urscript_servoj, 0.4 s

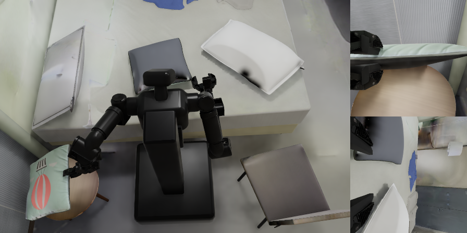R joints 44 -10 -7 -150 -11 24 4, 381 -234 215, 96 13 -24, 14 -99 2, 82. L joints 107 21 30 -127 40 26 53, -239 627 123, -15 84 -52, 3 -52 -85, 19. Camera -817 -131 1953, 46 4 -89, -3 -100 -6
servoj([0.7656, -0.1722, -0.1301, -2.6109, -0.1865, 0.4205, 0.0624]) # right
rq_move(0) # right
servoj([1.8590, 0.3744, 0.5189, -2.2209, 0.7007, 0.4564, 0.9192]) # left
rq_move(196) # left

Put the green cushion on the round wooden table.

servoj([1.5699, 0.3747, 0.2861, -2.0765, 0.5876, 0.4971, 1.1130]) # left
rq_move(255) # left
